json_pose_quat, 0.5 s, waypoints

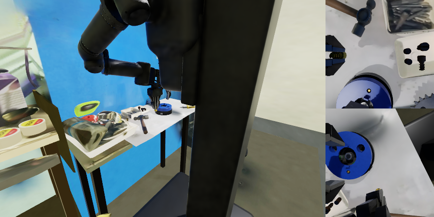R 244 -201 107, 1 18 -98, 43 89 17, 61. L 215 -95 79, 0 -2 -100, -13 -99 2, 13. Camera -402 537 393, 62 -70 -35, -75 -66 0
{"right": {"position": [0.244, -0.201, 0.107], "rotation": [0.014, -0.218, -0.972, -0.090], "gripper": 0.061}, "left": {"position": [0.215, -0.095, 0.079], "rotation": [0.009, 0.998, -0.063, -0.002], "gripper": 0.013}}

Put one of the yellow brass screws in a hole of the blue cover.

{"right": {"position": [0.249, -0.184, 0.143], "rotation": [0.067, -0.207, -0.910, -0.353], "gripper": 0.062}, "left": {"position": [0.232, -0.095, 0.124], "rotation": [0.285, 0.958, -0.044, -0.002], "gripper": 0.000}}
